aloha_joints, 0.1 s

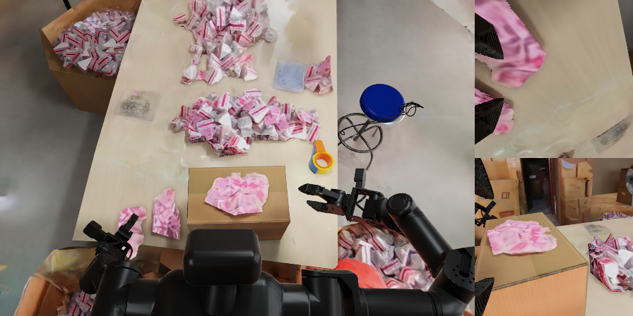R joints -11 -87 33 -101 -139 48 13, 369 -242 402, 31 83 -47, -17 -44 -88, 94. L joints 17 1 36 -97 47 47 2, 348 409 99, 69 2 -73, 58 -62 53, 53. Camera -37 -33 1547, 43 0 -90, 2 -100 1
[0.293, 0.020, 0.626, -1.700, 0.819, 0.815, 0.028, 0.56, -0.189, -1.517, 0.573, -1.757, -2.433, 0.838, 0.229, 1.00]

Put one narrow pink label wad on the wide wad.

[0.556, 0.008, 0.534, -1.666, 1.165, 0.458, -0.067, 0.64, -0.189, -1.517, 0.573, -1.757, -2.433, 0.838, 0.229, 1.00]
